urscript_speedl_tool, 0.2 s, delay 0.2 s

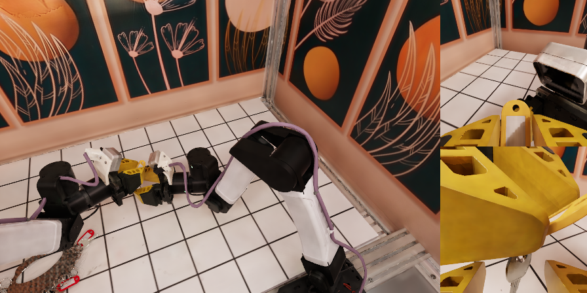R -213 594 448, -100 7 1, 1 2 100, 43. L -209 539 458, 68 13 72, 73 -1 -68, 21. Camera 719, 0 71 70, 100 0 0

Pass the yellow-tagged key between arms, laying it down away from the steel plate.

speedl(in_tool([-0.002, -0.001, -0.001, -0.01, -0.01, 0.00]), a=5) # right
rq_move(255) # right
speedl(in_tool([0.000, 0.000, 0.000, 0.00, 0.00, 0.00]), a=5) # left
rq_move(255) # left
